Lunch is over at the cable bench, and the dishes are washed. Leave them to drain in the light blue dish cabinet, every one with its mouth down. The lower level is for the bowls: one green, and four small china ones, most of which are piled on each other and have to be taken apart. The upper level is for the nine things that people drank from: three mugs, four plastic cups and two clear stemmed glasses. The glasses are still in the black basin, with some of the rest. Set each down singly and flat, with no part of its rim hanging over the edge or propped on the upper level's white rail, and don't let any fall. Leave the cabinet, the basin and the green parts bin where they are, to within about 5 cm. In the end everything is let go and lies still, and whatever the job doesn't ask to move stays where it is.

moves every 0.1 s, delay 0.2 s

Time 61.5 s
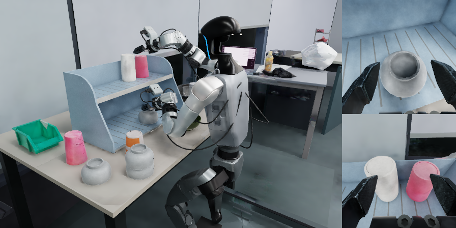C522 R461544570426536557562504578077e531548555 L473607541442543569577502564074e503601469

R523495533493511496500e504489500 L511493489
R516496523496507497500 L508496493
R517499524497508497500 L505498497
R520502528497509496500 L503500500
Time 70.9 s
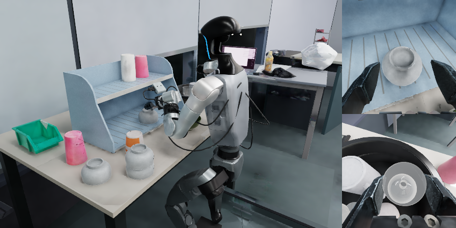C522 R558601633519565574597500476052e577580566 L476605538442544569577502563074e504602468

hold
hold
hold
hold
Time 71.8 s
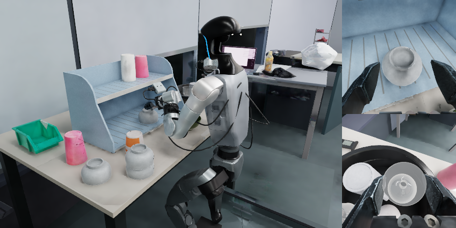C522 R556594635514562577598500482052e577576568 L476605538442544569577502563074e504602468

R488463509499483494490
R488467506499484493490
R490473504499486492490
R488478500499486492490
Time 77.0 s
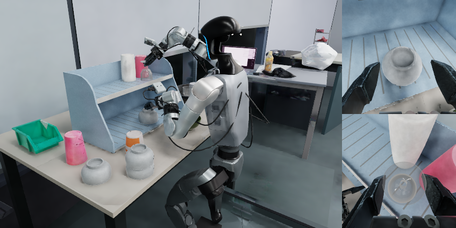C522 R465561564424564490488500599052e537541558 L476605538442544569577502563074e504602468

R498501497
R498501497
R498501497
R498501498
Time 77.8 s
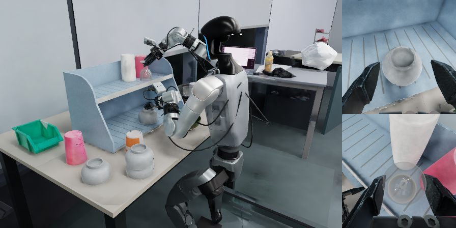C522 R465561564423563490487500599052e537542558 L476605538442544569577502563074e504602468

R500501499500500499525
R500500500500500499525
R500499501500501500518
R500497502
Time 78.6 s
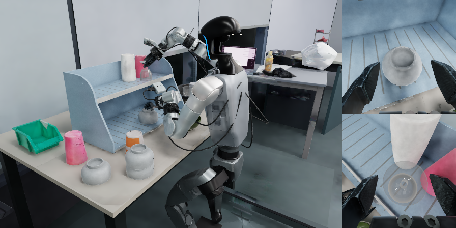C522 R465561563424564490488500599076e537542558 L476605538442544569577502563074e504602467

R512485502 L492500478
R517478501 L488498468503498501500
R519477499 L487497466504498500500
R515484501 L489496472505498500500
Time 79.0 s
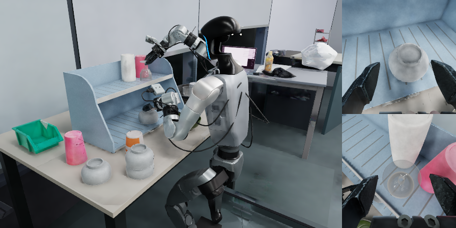C522 R468556564423563491488500599076e539539558 L473606531441544568576503565074e505602461

R513489501 L489494472505498500500
R512489502 L488495468505497501500
R514487505 L486495463504496501500
R509493504 L487492463505496502500
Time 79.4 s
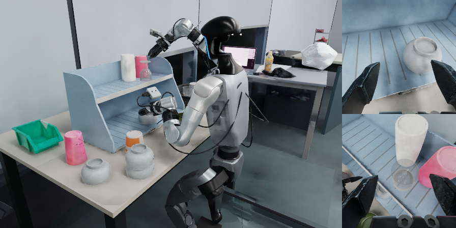C522 R473550564423563489487502599076e542536558 L470606521440542568575500566074e507602451

R504500504 L485490461505495503500
R501503503 L486490460504495503500
R501502503 L486488460504495504500
R501502503 L487488459504495505500
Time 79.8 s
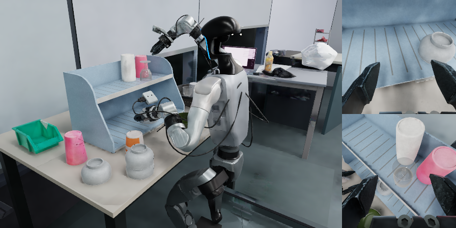C522 R475547564423563489487501599076e544534558 L467606507437540567572497570074e513599438

R500502503 L488488460503494505500e523481471
R500502503 L490487459503494505500e525480474
R500501501 L492486459503494505500
L494487464503494505500
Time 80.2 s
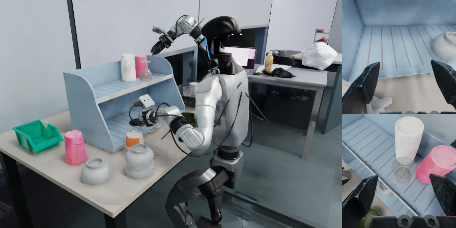C522 R475547564423563490487501599076e544534558 L464604493432536564568496574074e522594428

L496487463502494506500
L500489460501493506500
L502489457500493506500
L506488459500493507500
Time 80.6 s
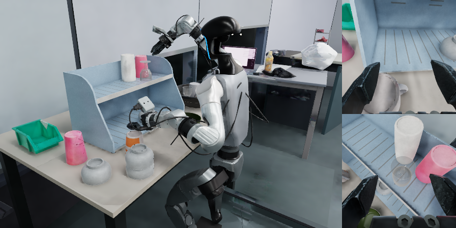C522 R475547564424564490487501599076e544534558 L464602480427532561563494578074e532589422

L509488459500492507500
L511490459499492506500e538482500
L513490460499493507500e536481503
Re504496499 L514492460499493506500
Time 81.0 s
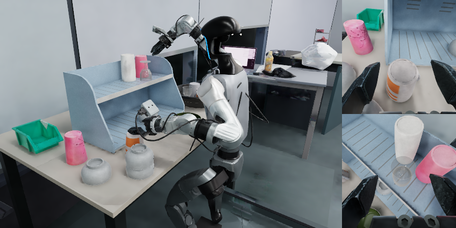C522 R475547564424564490487501599076e544534558 L467599466420526554555495583074e547585422

Re504495499 L515494459499492506500
L515495462498494505500
L515497466498494505500
L513498471497495504500
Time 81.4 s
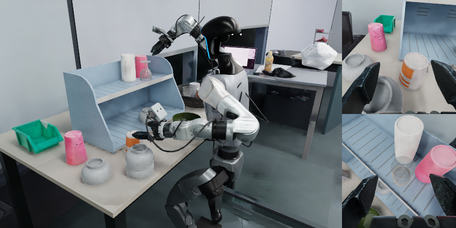C522 R475547564424564490487500599076e544533557 L473597453414520547548497588074e558581425

L512499476497496502500
L510500480497497501500
L507501485497497500500
L505502486497497500500
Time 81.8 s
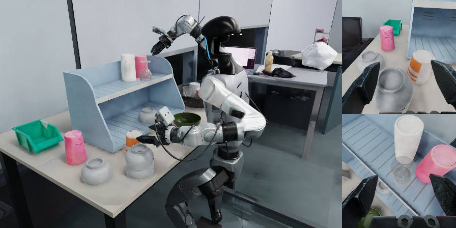C522 R475548565424564490488501599076e544533557 L477596445411515543543499590074e564580429

L505503486497497500500
L505504485497497500500
L505503485497497500500
L505503486497498500500
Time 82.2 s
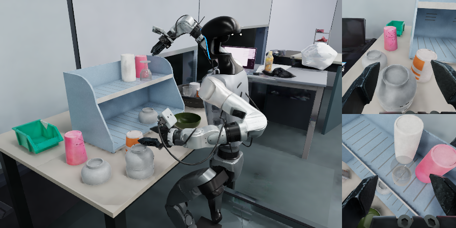C522 R475548565424564490488501599076e544533557 L478596442410513541541499591074e566580430

L505503486497497500500
L504502488497498499500
L504501491497498499500
L503501493497499499500
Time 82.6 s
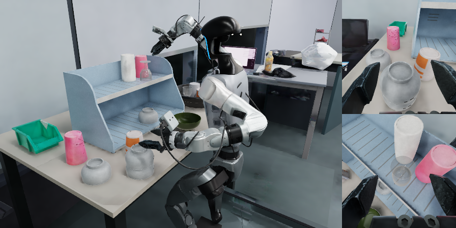C522 R475547565424564490488500599076e544533557 L479597440409512539539499592074e566581431

L503501494497499499500
L503501494497499498500
L503501495497499498500
L502500496
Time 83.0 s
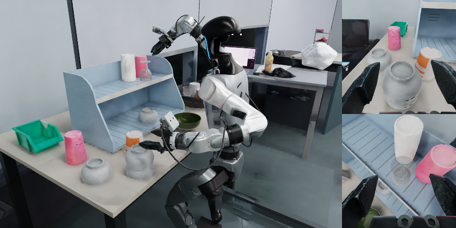C522 R475547565424564490488500599076e544533557 L479597439408512539539500592074e566581431

L501500498
hold
hold
hold
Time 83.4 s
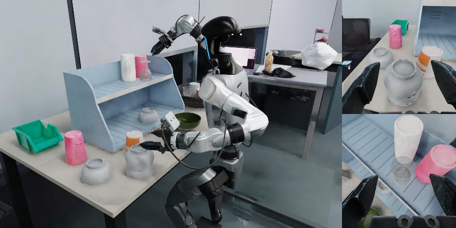C522 R475547565424564490488500599076e544533557 L480597438408513538538501592074e567580431

hold
L495506502
L490511505
L486517507
L486519507
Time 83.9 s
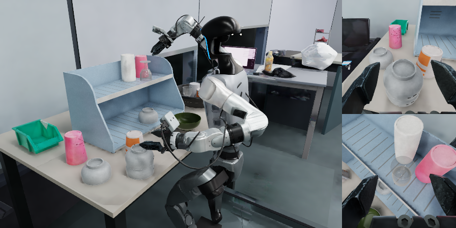C522 R475547565424564490488500599076e544533557 L478598439409513538539502592074e565581431

L486519507
L486518506
L488516506
L491514505
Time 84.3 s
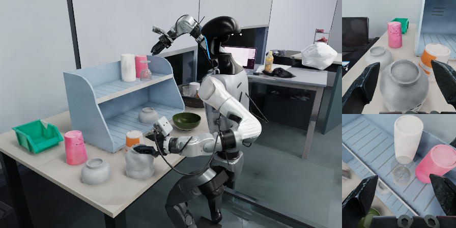C522 R475547565424564490488500599076e544533557 L473604441408513538539502592074e561586430

L494511504
L495508504
L496505503500500500464
L498502503500500500464
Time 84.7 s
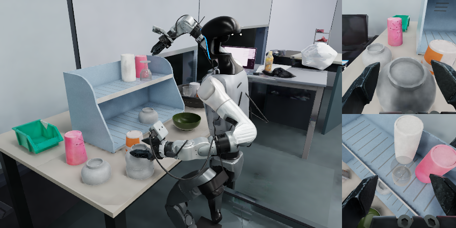C522 R475547565424564490488500599076e544533557 L470607442408514538538502592074e558589431

L499501503501501500478
L499502502501501500483
L499502502501501500483
L499502502501500500483
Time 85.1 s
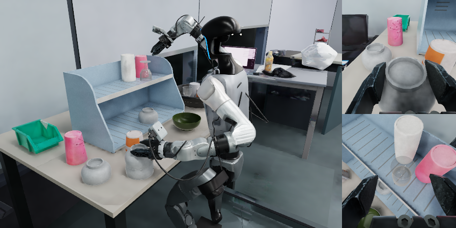C522 R475547565424564490488500599076e544533557 L470608442408514538538502592056e558590431

L500497502
L500493502
L500485502
L500478501
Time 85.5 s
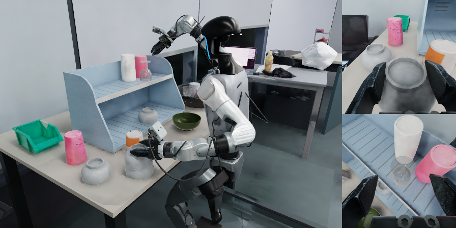C522 R475547565424564490488500599076e544533557 L470608442408514537538502592056e558590430

L499469501
L498463501501500504490
L498471501501500504490
L498482501501500504490
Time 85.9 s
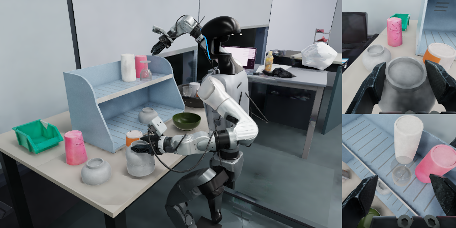C522 R475547565424564490488500599076e544533557 L470603442409517538538501592056e559586428

L498492499
L499493499
L499493499
L499494500
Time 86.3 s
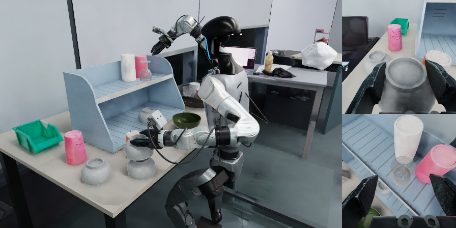C522 R475547565424564490488500599076e544533557 L470599442409516538538501592056e559584427

L499495500
L499496500
L500497500
hold
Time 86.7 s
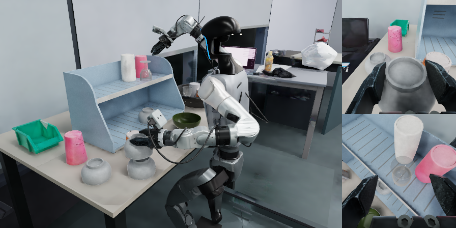C522 R475547565424564490488500599076e544533557 L470598442408515538538502592056e559584427

hold
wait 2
L494491505501502501490
L487482511502503502490
L480474520504504502490
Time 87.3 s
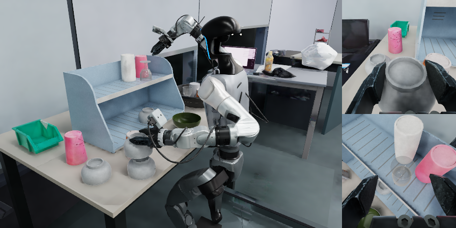C522 R475547565424564490488500599076e544533557 L469596443409513538539502592056e557584426

L477471525505504503490
L481476531505503503490
L485483534505501502490
L488489536504501501490
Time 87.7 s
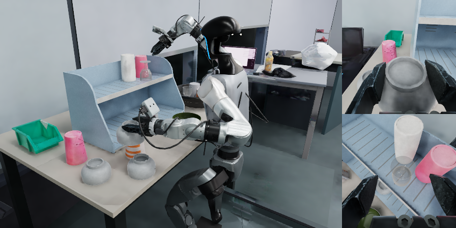C522 R475547565424564490488500599076e544533557 L462587450410507544544500590056e551584422

L493496525
L494500525501500500490
L493502531502500500490
L492500542502501502490
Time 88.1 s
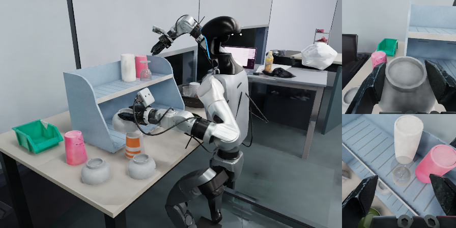C522 R475547565424564490488500599076e544533557 L458582461410502544544497590056e542587421

L495503528
L493509526e477507506
L490512530498499501490e473510510
L488512535499500502490
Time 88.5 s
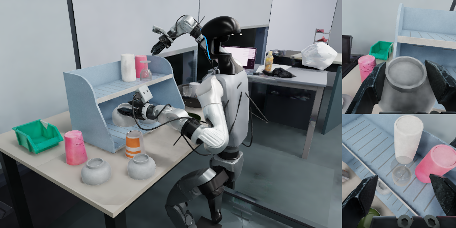C522 R475547565424564490488500599076e544533557 L455581472411499545545494589056e533592424

L487516534499498502490
L486520534499498502490
L486521534499498502490
L485523533498499502490
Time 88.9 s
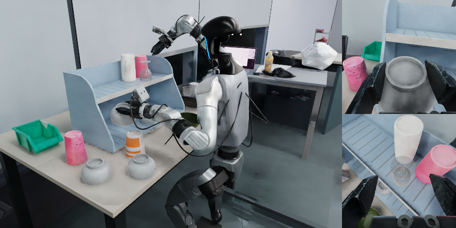C522 R475547565424564490488500599076e544533557 L450586485410497543543493590056e523597431

L485522533497499503490
L484523533497499504490
L490514524498499503490
L490514525498500503490
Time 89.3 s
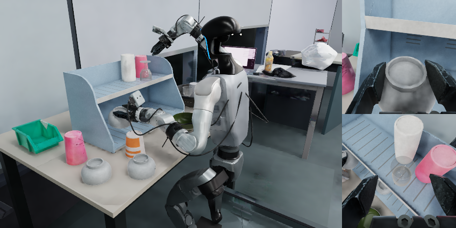C522 R475547565424564490488500599076e544533557 L444593494409496541541493591056e518603440

L488514529498500504490
L488513529498500504490
L487514530497500503490
L486514533497500503490
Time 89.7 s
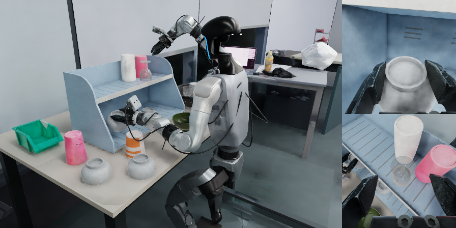C522 R475547565424564490488500599076e544533557 L439601502408496538538494592056e514606450

L489509529497501503490
L490507526496502502490
L489505527496502502490
L487504530496502500490
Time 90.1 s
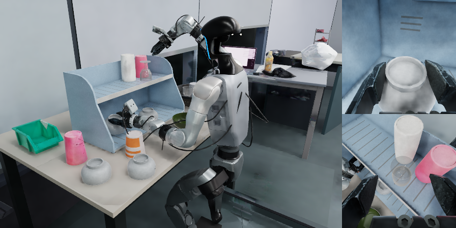C522 R475547565424564490488500599076e544533557 L434608508407498536536496593056e511606459

L488503527495503499490
L492501522495503499490
L493501519495503497490
L493501518494503496490
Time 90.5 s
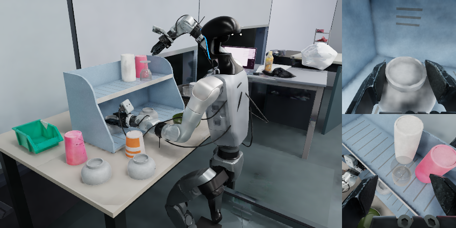C522 R475547565424564490488500599076e544533557 L429610514407501536536498593056e506604465

L493501518494504495490
L495501516495504496490
L498499514496503497490
L498499513497503498490
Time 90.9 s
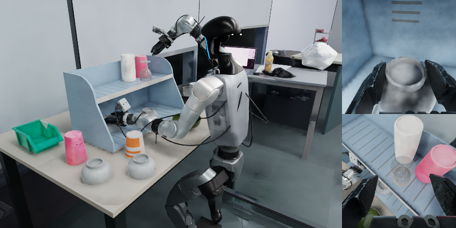C522 R475547565424564490488500599076e544533557 L426611517407507536536500593056e504602467

L497500514496503497490
L496501514496503497490
L496502514496503497490
L499501512496503498490
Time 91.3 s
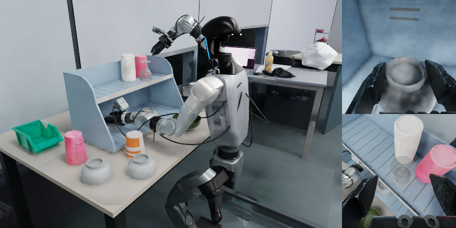C522 R475547565424564490488500599076e544533557 L424612518408512536537501593056e502601469

L501501511497503498490
L503501510497503499490
L503501510497503499490
L503501510497503499490
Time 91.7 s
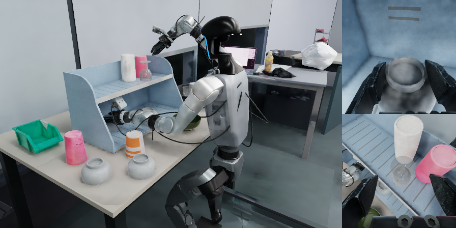C522 R475547565424564490488500599076e544533557 L423612519408513536537501593056e501599470

L503501510497503499490
L503501509498503499490
L503501507
L502501505
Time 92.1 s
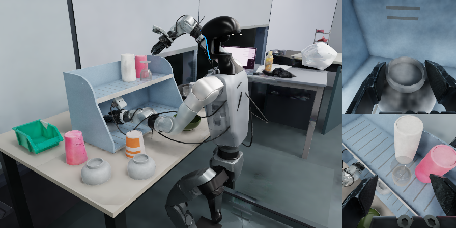C522 R475547565424564490488500599076e544533557 L423612520408514537537502593056e500599471

L502500503
L501500502
hold
hold
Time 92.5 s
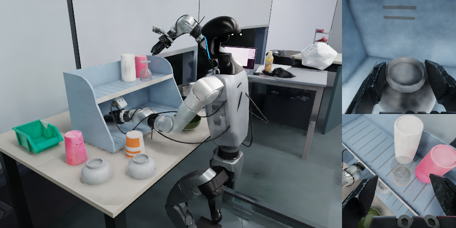C522 R475547565424564490488500599076e544533557 L423612521409515538539502592056e500599471

hold
L500500500500500500529
L500500500500500500529
L499498499500499501521
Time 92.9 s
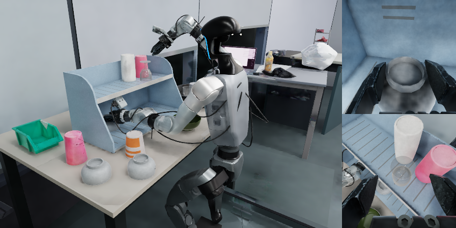C522 R475547565424564490488500599076e544533557 L424612521409515538539502592059e500599471

L497496495
L497495496
L498494498
L498494499
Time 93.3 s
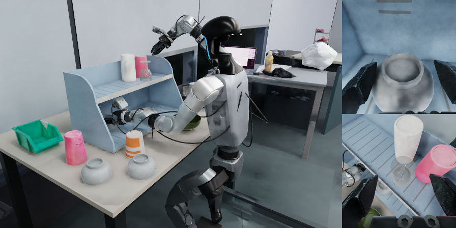C522 R475547565424564490488500599076e544533557 L424614522410517539540503592083e500599471

L499492500503500505500
L499489500504500507500
L504493498502500506500
L509498496
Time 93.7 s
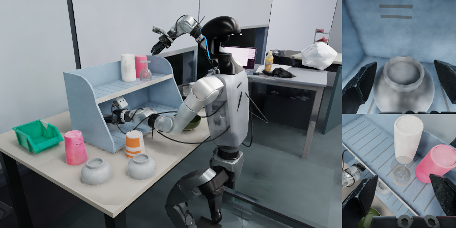C522 R475547565424564490488500599076e544533557 L424611521408511539539501592083e501600471

L513499496
L513497497
L514498497
L515498496
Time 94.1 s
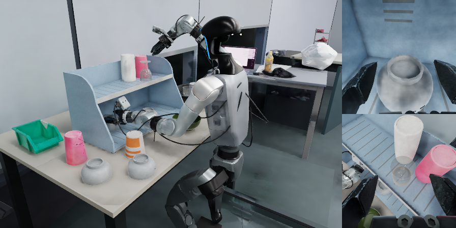C522 R475547565424564490488500599076e544533557 L427611519408509539539501592083e503602468

L519499494
L522499492
L523494485499500500491
L523489479499500499491
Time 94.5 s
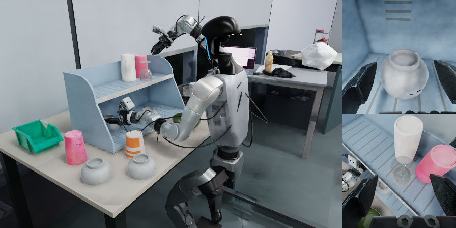C522 R475547565424564490488500599076e544533557 L433611517408509539539502592083e507604463

L520484473499499497495
L517481470499499496500
L513482470499498496500
L512486468499498496500
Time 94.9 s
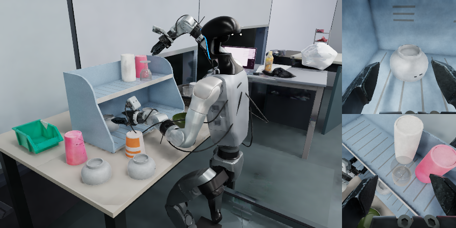C522 R475547565424564490488500599076e544533557 L440606508408512537538503593075e512605454

L510488464499498495500
L509488460499498495500
L506492472500498497500
L504495471499498497500
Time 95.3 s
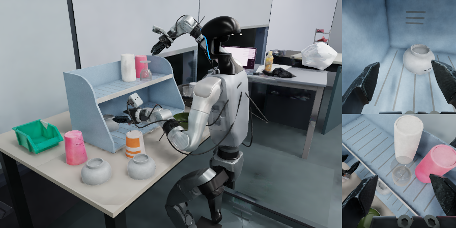C522 R475547565424564490488500599076e544533557 L444601496408517535536503593075e515604445

L502498464499497496500
L503498457498497495500
L501498469499498496500
L500499469499498496500
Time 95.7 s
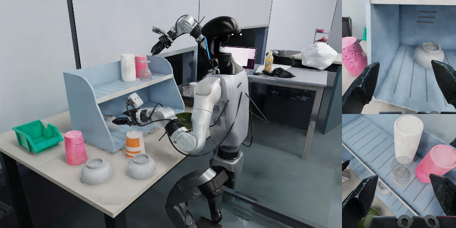C522 R475547565424564490488500599076e544533557 L446599484408521532534502594075e518601437

L499502463499497495500
L499503455498496495500
L498500467499497497500
L496502466499497497500
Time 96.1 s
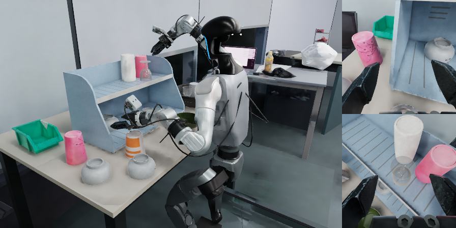C522 R475547565424564490488500599076e544533557 L447599475408525531532502595075e522598431

L495504461499496496500
L495506453498495495500
L496503465499496496500
L495503464499496496500
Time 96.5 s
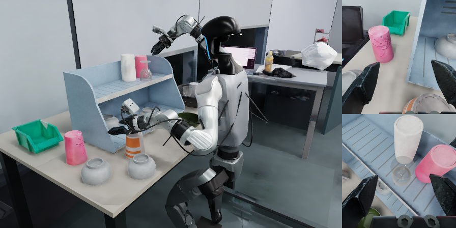C522 R475547565424564490488500599076e544533557 L446601462409530528530502595075e526594426

L495505459498496496500
L495507451498495495500
L496503463498496497500
L496501465498496497500
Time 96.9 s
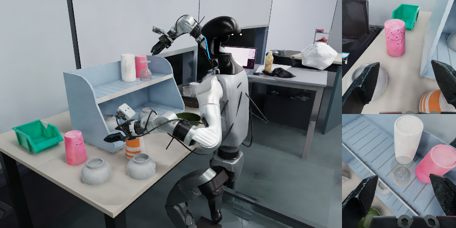C522 R475547565424564490488500599076e544533557 L446603451410536526528501596075e529590423

L497502466498496497500
L497503465498496497500
L498502469498496498500
L498501472498496498500
